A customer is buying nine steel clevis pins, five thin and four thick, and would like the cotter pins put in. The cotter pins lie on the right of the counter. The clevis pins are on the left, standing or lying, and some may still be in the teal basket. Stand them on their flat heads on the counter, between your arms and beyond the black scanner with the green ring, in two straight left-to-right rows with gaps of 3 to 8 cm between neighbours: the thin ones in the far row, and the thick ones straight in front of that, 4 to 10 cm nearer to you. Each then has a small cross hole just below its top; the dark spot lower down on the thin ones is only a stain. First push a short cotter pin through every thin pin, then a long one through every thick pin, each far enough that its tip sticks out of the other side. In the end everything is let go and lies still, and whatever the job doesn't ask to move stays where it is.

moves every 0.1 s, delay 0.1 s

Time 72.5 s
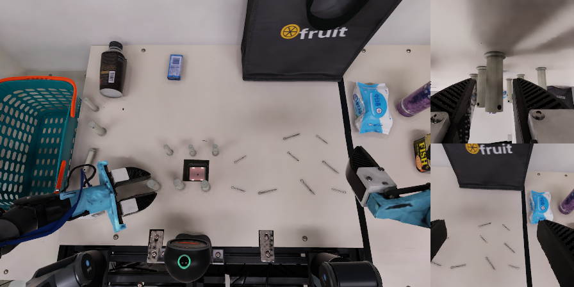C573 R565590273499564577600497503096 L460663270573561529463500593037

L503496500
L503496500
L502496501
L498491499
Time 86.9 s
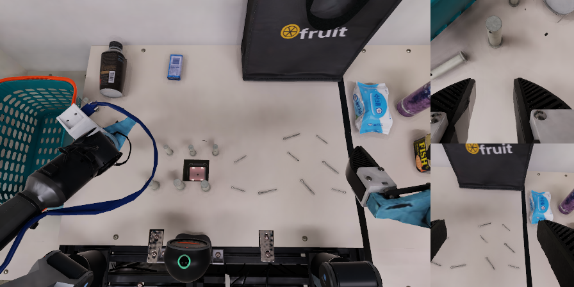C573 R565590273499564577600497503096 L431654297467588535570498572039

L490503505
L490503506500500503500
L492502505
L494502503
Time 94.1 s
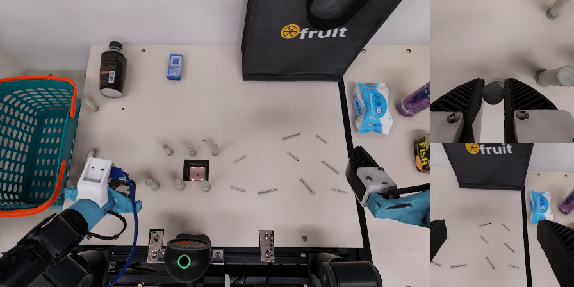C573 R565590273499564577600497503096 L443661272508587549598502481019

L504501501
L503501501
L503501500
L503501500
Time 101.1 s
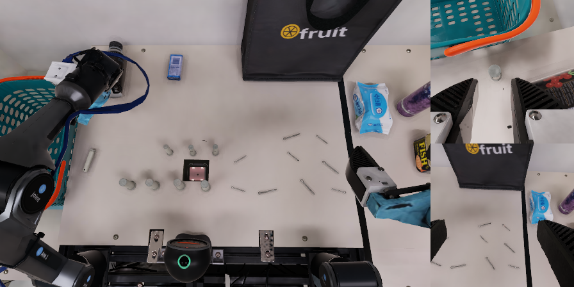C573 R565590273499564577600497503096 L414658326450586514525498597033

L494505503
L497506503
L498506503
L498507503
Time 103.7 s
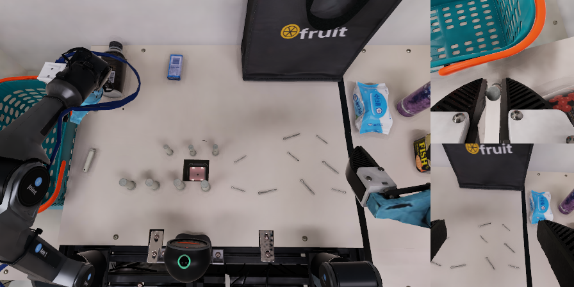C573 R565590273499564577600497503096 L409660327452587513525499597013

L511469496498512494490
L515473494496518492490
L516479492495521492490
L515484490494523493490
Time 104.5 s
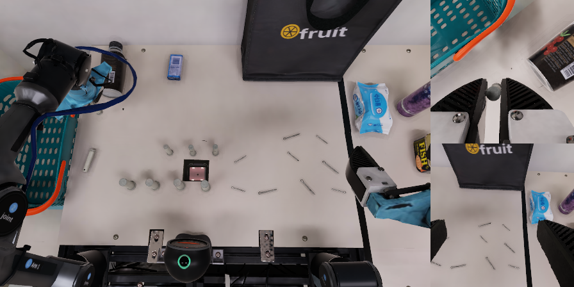C573 R565590273499564577600497503096 L418651322469594515561507579013

L516492492498525494490
L516493493499525494490
L516493492499525494490
L516493492500525494490
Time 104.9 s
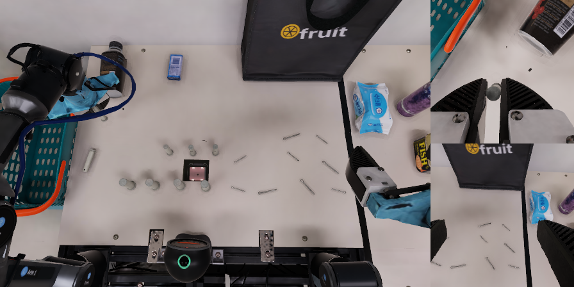C573 R565590273499564577600497503096 L423651318480597516580507559013

L516493492500525494490
L517493493501525494490
L517493493502525495490
L517493493503525495490
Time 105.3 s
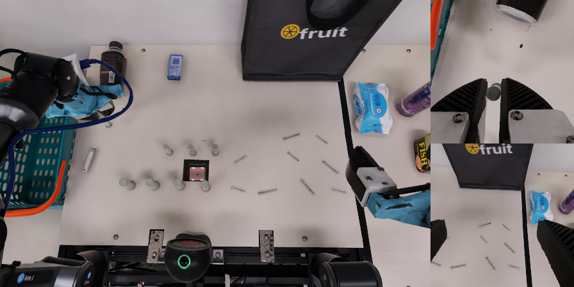C573 R565590273499564577600497503096 L428651314490598516594504534013

L517493493503526495490
L517493493504526494490
L517494492505525494490
L517494492506525494490
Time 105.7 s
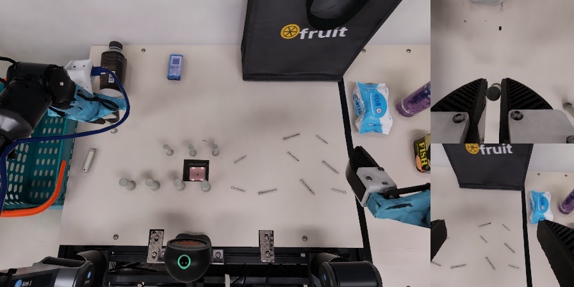C573 R565590273499564577600497503096 L433651310501599516600498506013

L517494493506525495490
L517494493507525495490
L517494493507524495490
L517494493508524494490
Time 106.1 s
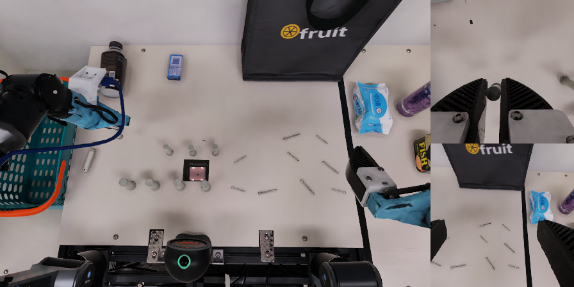C573 R565590273499564577600497503096 L438651306511598516597493478013

L517494493509524494490
L517494493510524494490
L517494493510524495490
L517495493511523495490
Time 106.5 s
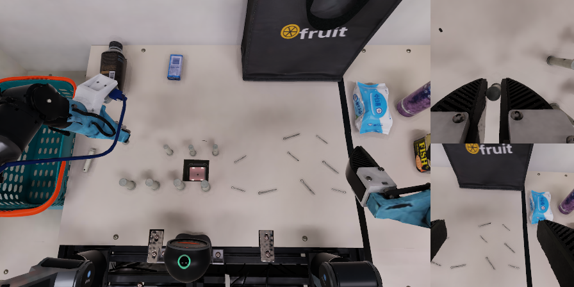C573 R565590273499564577600497503096 L443651302522596517587489451013

L517495493511523495490
L517497493512523495490
L517497493512523495490
L517499493513522495490
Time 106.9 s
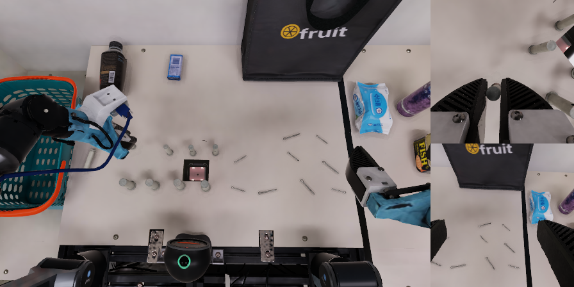C573 R565590273499564577600497503096 L448652298532593517569490429013

L516501493513521494490
L514505494513517495490
L513507496512514495490
L509509500509509497490
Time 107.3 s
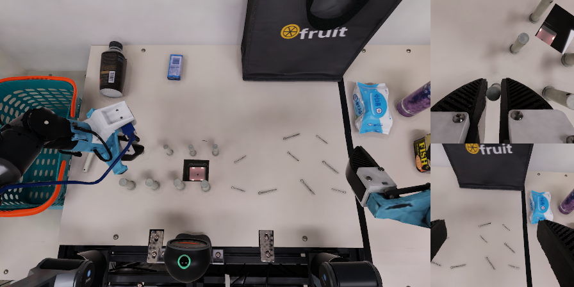C573 R565590273499564577600497503096 L453654293541589518550494413013

L505509503507505498490
L502509504505501499490
L502509503503500499490
L501507503
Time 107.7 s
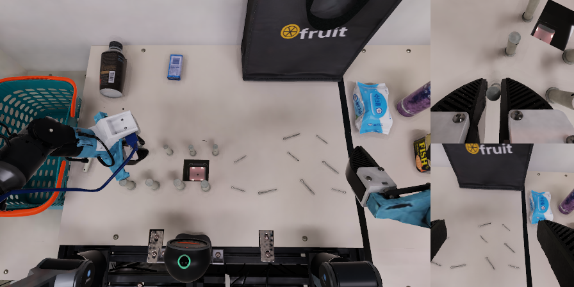C573 R565590273499564577600497503096 L455658293544588520543499410013

L501507503
L501507503
L501508503
L500508503
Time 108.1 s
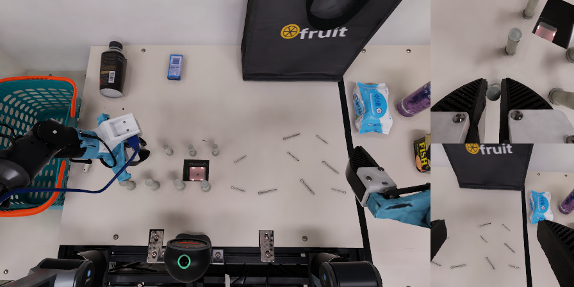C573 R565590273499564577600497503096 L455660293544587520542499409013

L500505502
L500502502
L500502502
L500502501
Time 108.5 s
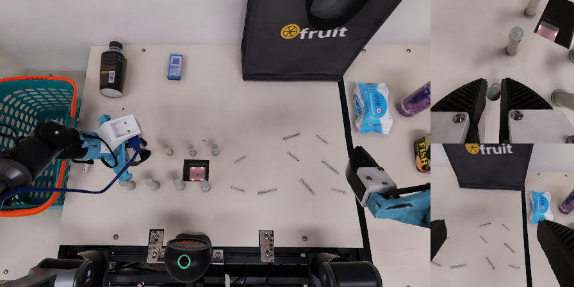C573 R565590273499564577600497503096 L455661293545587520542500409013

L500502501
L500502501
hold
hold
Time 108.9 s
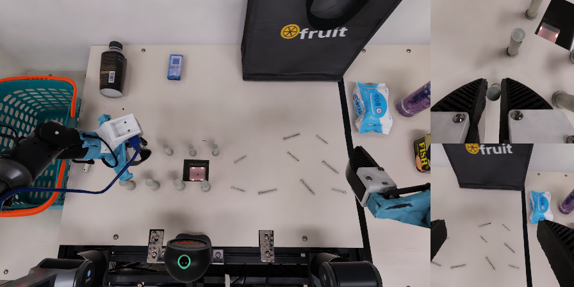C573 R565590273499564577600497503096 L455661294545587521543500410013

hold
hold
L499502499500499500521
L499502499500500500521
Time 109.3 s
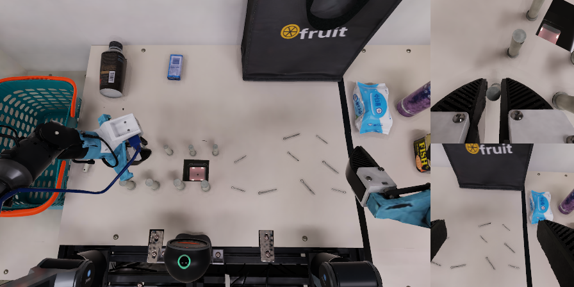C573 R565590273499564577600497503096 L455661294545587522543500410015

L499501499500500500516
L500497501
L501497502
L501497502
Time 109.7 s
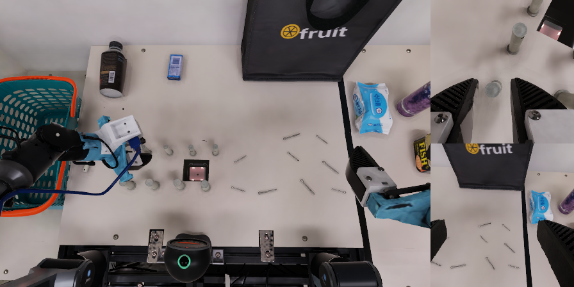C573 R565590273499564577600497503096 L455662293544587522544500410032

L501497501
L498487500
L495476498
L488469495501502502500
L482468493501504506500
L476476492501507512540
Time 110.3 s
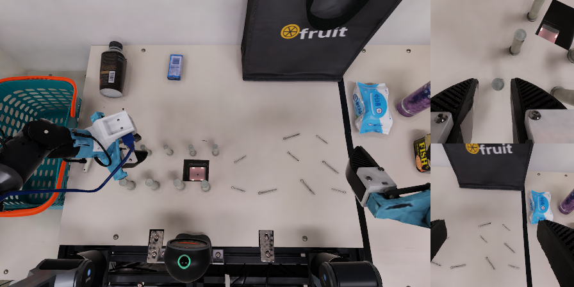C573 R565590273499564577600497503096 L453656294544587523543501410032

L472484492502510516540
L470492493502511519531
L469497494501512520512
L468500494501513520500
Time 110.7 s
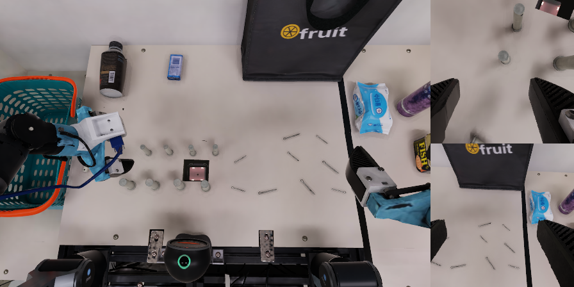C573 R565590273499564577600497503096 L444651292532593520533509406075

L469502494500514521500
L470503494499515521500
L471503494499515521500
L470505494497515520500
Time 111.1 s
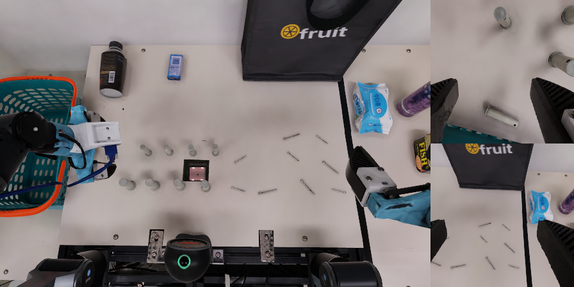C573 R565590273499564577600497503096 L434653290514598517516514402077

L470506494496516520500
L472507494495515519500
L475507495495514518500
L481505496496511514500
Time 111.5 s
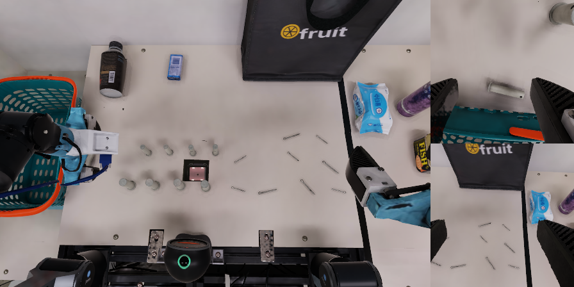C573 R565590273499564577600497503096 L425655289496599513498513401077

L484505496496509512500
L486505495495508510500
L487505494495508509500
L490504495496506507500
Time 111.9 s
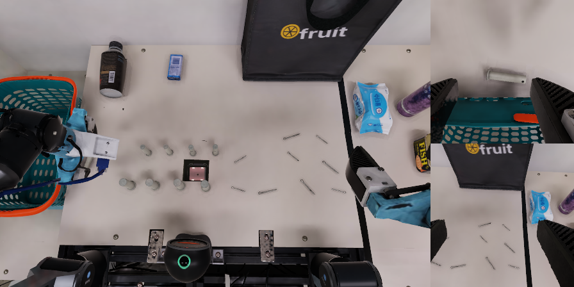C573 R565590273499564577600497503096 L421656288486598511488509401077

L491504495496506507500
L491504494496506507500
L490505494496506507500
L490504494496505507500
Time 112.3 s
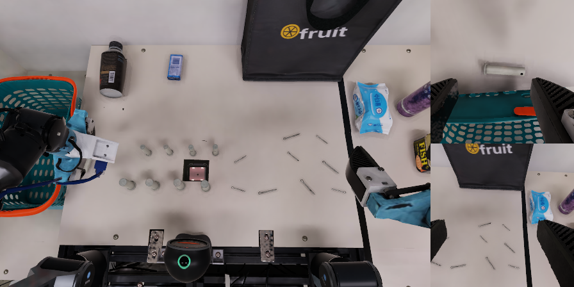C573 R565590273499564577600497503096 L418656288481598509483506402077

L491504495496505507500
L494503495496504505500
L496503495497503504500
L497502495497502503500
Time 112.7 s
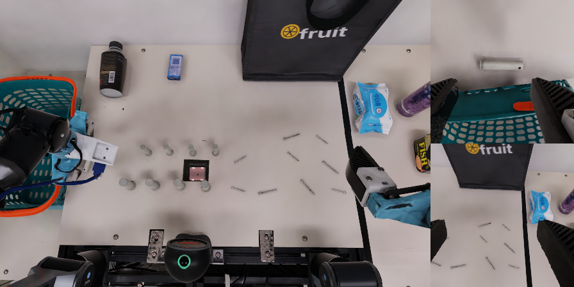C573 R565590273499564577600497503096 L416657288477597508480504402077

L497502496498502502500
L497502496498502502500
L497502496498502502500
L498502497
L499501498
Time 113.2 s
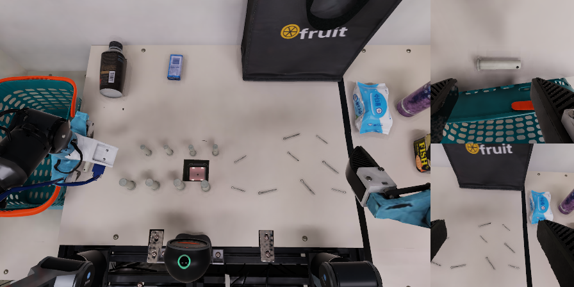C573 R565590273499564577600497503096 L416657287476597507478502402077

hold
hold
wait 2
L499511501
L498520501
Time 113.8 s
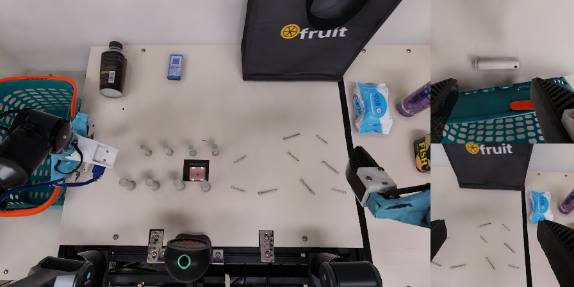C573 R565590273499564577600497503096 L415658286475597506477501403077

L498520502
L498518506
L497515507503499499500
L497514507503499499500
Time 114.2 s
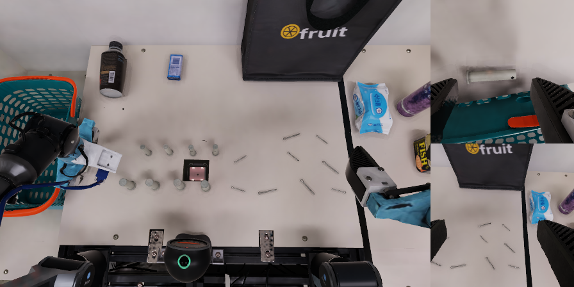C573 R565590273499564577600497503096 L415664285475597505475498403077

L497512506503499499500
L497509506503499499500
L498508505503499499500
L498508505503498499500
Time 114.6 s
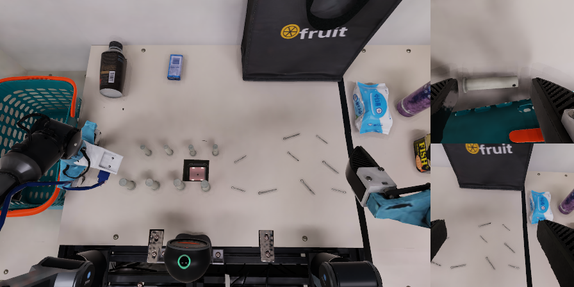C573 R565590273499564577600497503096 L414668285475597505474498403077

L498509505502498500500
L498508505502498500500
L498505505502498499500
L499502505503498499500
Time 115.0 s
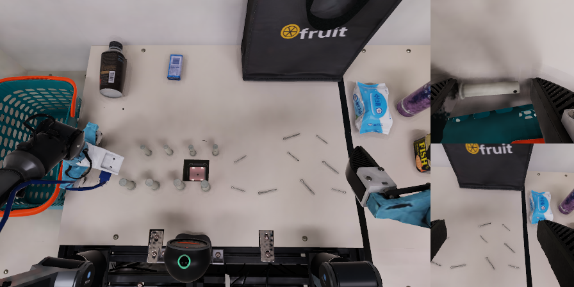C573 R565590273499564577600497503096 L414671286474597504475498403077

L499501504503498499500
L500500504503499499500
L500500504502499499460
L500500503502499499460
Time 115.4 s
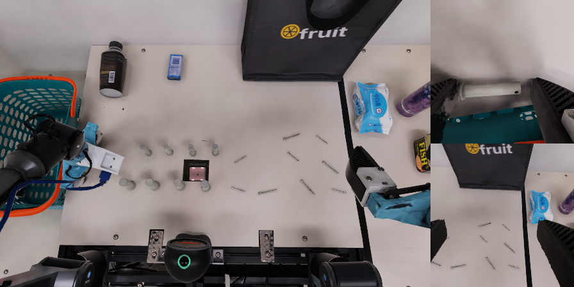C573 R565590273499564577600497503096 L414671286475597505475499403070

L500500502501499499460
L500500501501499499460
L500500501501499500460
L500500501501499500460
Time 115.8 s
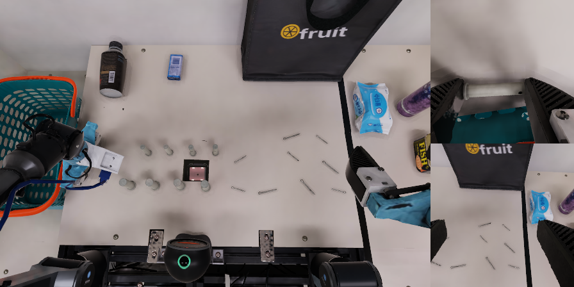C573 R565590273499564577600497503096 L413671286475597506475499403063

hold
hold
hold
hold
L501489501
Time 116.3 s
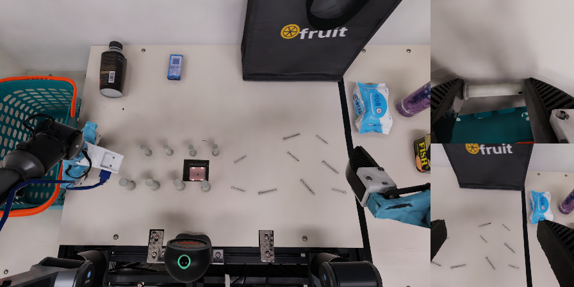C573 R565590273499564577600497503096 L413671287475597506476500403063

L501479501
L511471508500501498490
L520467516500501497490
L528472524499505497490
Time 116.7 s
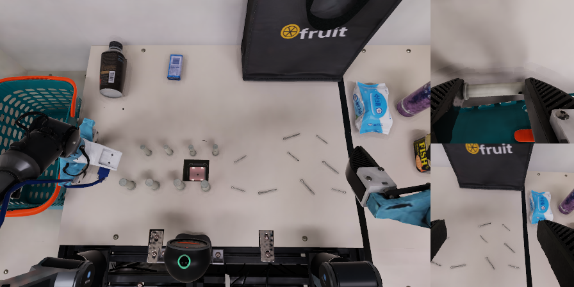C573 R565590273499564577600497503096 L414666288476597507477501403063

L532479527499508498490
L533486528497510499490
L525491519497508499490
L525494519497509500490
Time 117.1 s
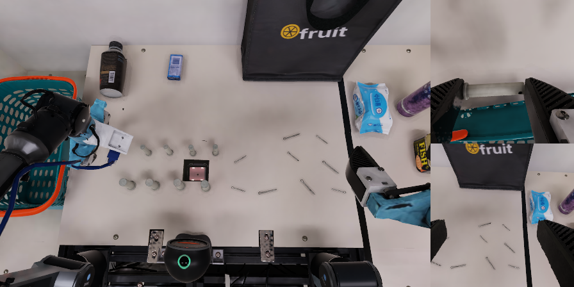C573 R565590273499564577600497503096 L424660298479597510471503404063

L527495522498510501490
L532496527498512502490
L524496520499509502490
L522500519499509502490
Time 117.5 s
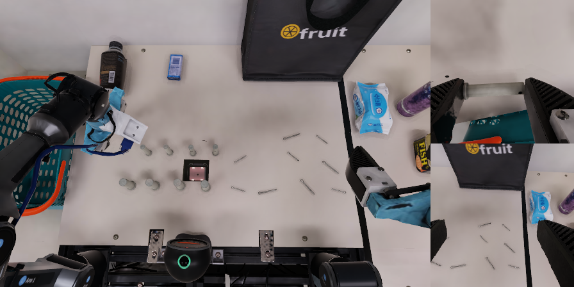C573 R565590273499564577600497503096 L433660306480597511462503408063

L520503518499509503490
L520505520499510503490
L514502514499508503490
L509505509500506502490
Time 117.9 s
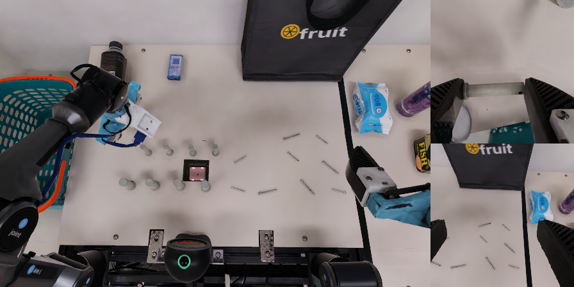C573 R565590273499564577600497503096 L439663312480597513455502411063

L506508506500504502490
L505509506500504502490
L505509505500503502490
L504507504500503501490
